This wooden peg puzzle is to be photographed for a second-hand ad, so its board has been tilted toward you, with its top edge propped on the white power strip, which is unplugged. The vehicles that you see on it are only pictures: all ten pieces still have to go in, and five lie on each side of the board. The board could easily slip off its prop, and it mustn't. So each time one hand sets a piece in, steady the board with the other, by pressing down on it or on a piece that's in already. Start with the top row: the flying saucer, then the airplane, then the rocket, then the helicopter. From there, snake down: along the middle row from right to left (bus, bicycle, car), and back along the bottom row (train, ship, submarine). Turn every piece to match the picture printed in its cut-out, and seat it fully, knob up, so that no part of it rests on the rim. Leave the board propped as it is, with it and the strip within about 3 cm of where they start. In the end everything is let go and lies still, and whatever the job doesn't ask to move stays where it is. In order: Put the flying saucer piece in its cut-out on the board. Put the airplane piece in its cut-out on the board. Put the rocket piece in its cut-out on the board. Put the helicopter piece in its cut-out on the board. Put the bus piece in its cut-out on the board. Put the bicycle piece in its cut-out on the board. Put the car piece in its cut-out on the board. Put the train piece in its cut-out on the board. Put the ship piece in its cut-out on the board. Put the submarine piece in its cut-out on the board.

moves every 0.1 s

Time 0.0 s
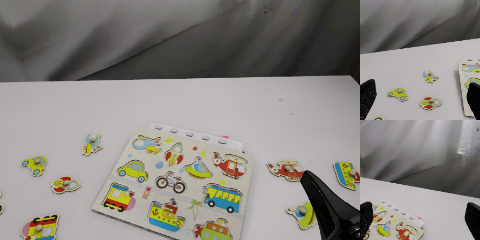C542 R547560296467502595595498533100 L423570295514516598598512484100

R496500501497498498460 L501497502497501501460
R492500502495496495460 L503493503495502502460
R487501504489493492460 L506488507490504504460
R483503506485491489460 L509484511486505505460
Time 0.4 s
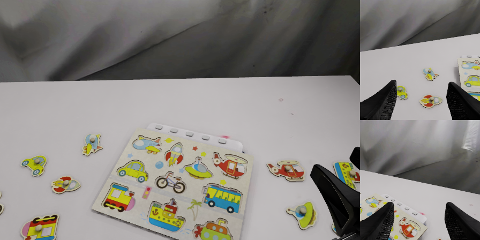C542 R544560297464510593593496537047 L423568296515523596597513482046

R484506507482491488472 L512484515484506506472
R486510508480491487488 L513486518483507506488
R490514509479493488500 L515490521483507506500
R492516510478494489500 L516494523483507507500
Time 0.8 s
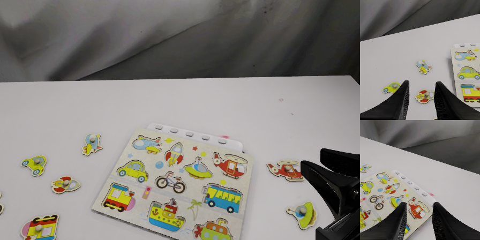C542 R540563299458535584588493547028 L427563302520541589595515472027

R496518510478496490500 L517498525483507507500
R499519511478497490500 L518501526483506506500
R501521511478498490500 L519505527484507506500
R503522510477498490500 L521508528484507507500
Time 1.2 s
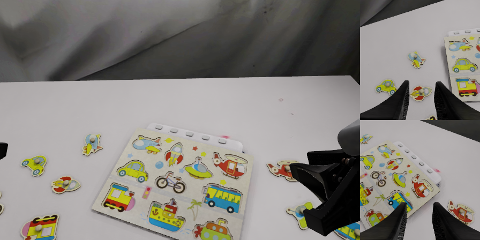C542 R540569303461559571586496551028 L432564311522558578591515463027

R506523510477500490500 L523512528484508507500
R508525510477500490500 L526515528484508507500
R511526510478502490500 L526521527484508508500
R512526509478502490500 L527524526484508508500
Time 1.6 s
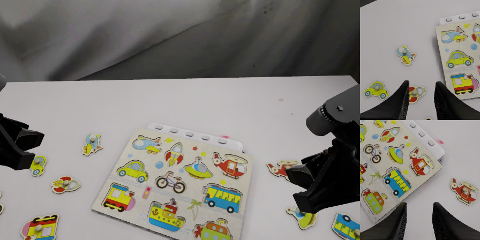C542 R542577305468579553586500551028 L440569320523573564587515452027

R509518506485502493500 L519519518489505506500
R510518506485502493500 L520522516490505506500
R511521507484503493500 L522524516490505506500
R510516506487503494500 L520522514491505505500
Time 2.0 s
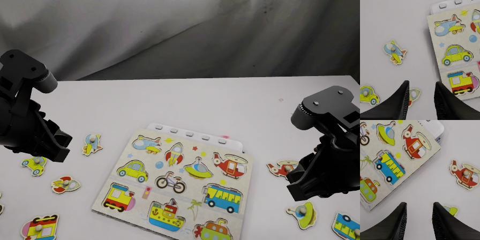C542 R545583307475589539587503548028 L446577326521582553583514445027

R512520506486503493500 L520526513490505505500
R514523506484504492500 L521530513490505506500
R513520506486504493500 L519526510491505505500
R515523505486504492500 L518529508492505505500
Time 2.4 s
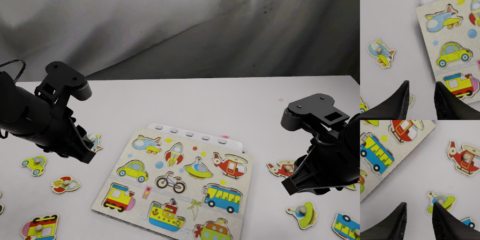C542 R548590309483596524589504544028 L452586330519588544579513440027

R517526505485505491500 L519533508492505506500
R515523504486504492500 L517529506493504505500
R514525503487504492500 L515528505494503504500
R513525502489503493500 L513524504496503503500
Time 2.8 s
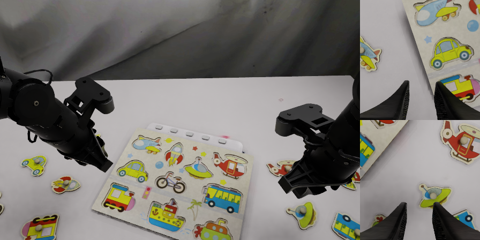C542 R552598310492599510592503540028 L456596331515592535576512436027

R512526501490503493500 L512523504497503502500
R511522501492503494500 L511520504498502502500
R509516503494502496500 L509514505
R506513503496501497500 L508511504
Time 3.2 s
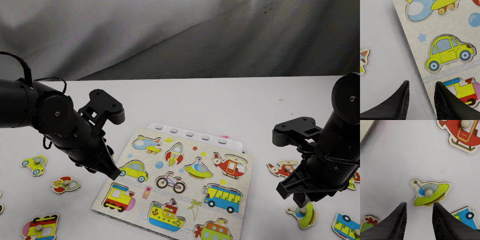C542 R555605309498600501593502537028 L458602331514594532575511434027

R504512503 L506508504500501500500
R504511503 L505508503
R504511503500501498500 L505508502
R504512502 L505508502
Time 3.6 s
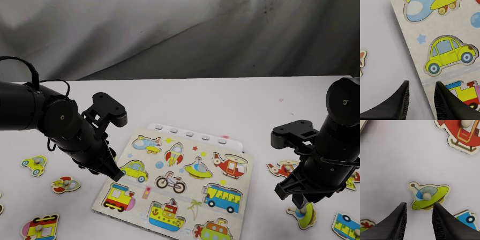C542 R555607310499600500593501536028 L459604332514594532575511434027

R504513500498501498500 L505508501
R503511500 L504508500
R503507500 L503506499
R502505500 L502505498
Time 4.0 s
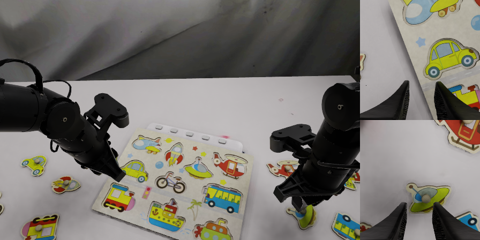C542 R556610310499600498594501535028 L459605332514594532574511434027

R502504500 L502505498
R502504500 L502505498
R502504500 L502505498
R502503500 L502504498
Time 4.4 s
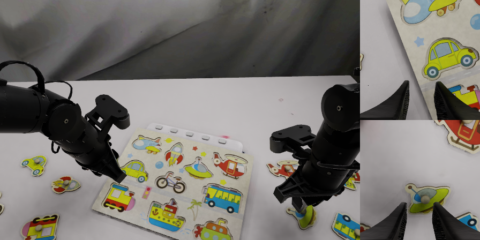C542 R556610310500600498594501535028 L460606332514594532574511434027

R501502500 L501502499
hold
hold
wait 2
R503505500 L503506498
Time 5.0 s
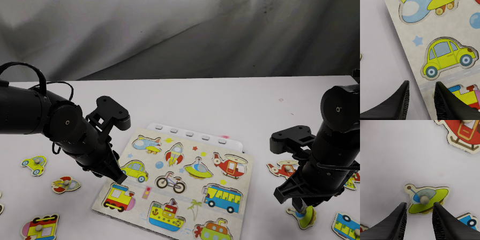C542 R556611310500600498593501535028 L460607332514594532574511434027

R506508500 L505510497
R506508500 L505511497
R504508500 L503510498
R502508501 L501509499
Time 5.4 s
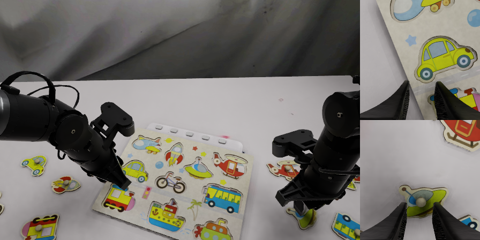C542 R558613310500600498594501534028 L461610331514594532574511434027

R501507501 L500507500
R500507501 L500507500
R500507500 L500508500
R500508500 L500508500
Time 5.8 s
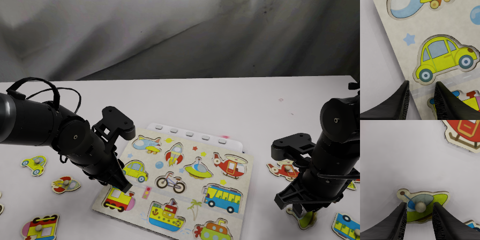C542 R558616310500600498594501534028 L461613331514594532574511434027

R500507500 L500508499
R500505501 L500505500
R500502501 L500502500
L500502500
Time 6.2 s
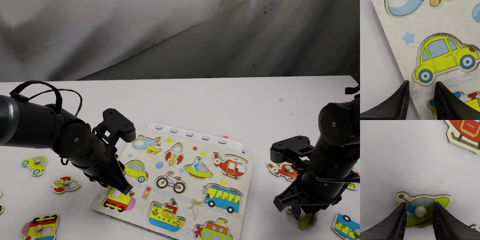C542 R558617310500600498594501534028 L461614331514594532574511434027

L500502500
L500502500
L500502499
L500502499
L500502499
R500500500500499500473 L500502499
R500500500500499500473
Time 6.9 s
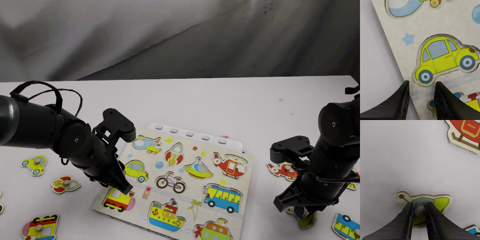C542 R558617310500600498594501535013 L461614331514594532574512434027

R500500500500500500487
R500500500500500500490
R500500500500500500490
R500500500500500500490
R500495500500503500490
R500490500501506500490
R497481501502514500490
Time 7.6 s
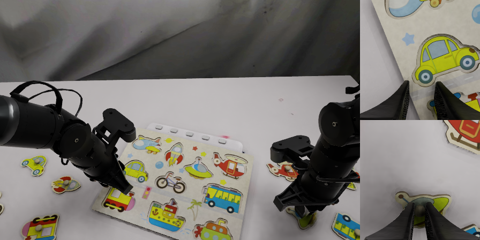C542 R558617310500600498595500533012 L461614331514594532574512434027

R494473504503520500490
R486469509502524501490
R478468513502525501490
R471472516502525501490
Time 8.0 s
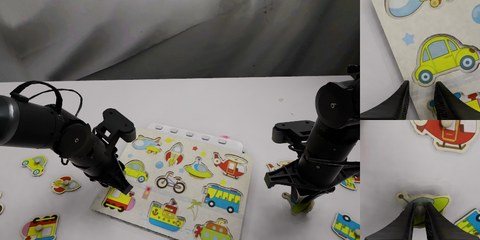C542 R553609313500600501600500509012 L461614331514594532574512434027

R467477517503525501490
R465482518503525501490
R464486518502525501490
R464489518501526501490
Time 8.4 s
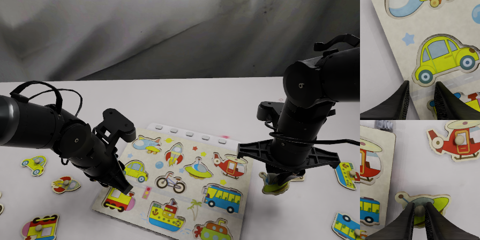C542 R542603320500600505598501482012 L461614331514594532574512434027

R464490518501526501490
R465490518501526501490
R465491518501525501490
R465491518501525501490
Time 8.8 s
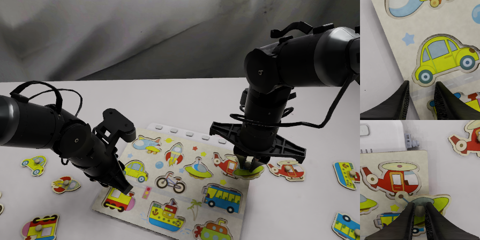C542 R530601327500600508590503456012 L461614331514594532574512434027

R464492518501525501490
R464494518502525501490
R466495516501524501490
R477496511501517501490
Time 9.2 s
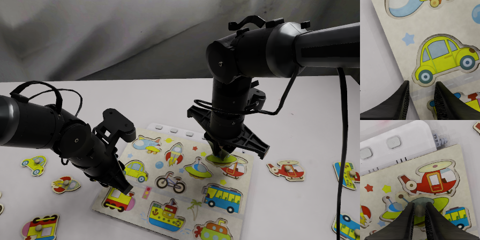C542 R518600334501599510575506435012 L461614331514594532574512434027

R481500507500516501490
R483503505501515501490
R483504504501516501490
R488502502500511500490
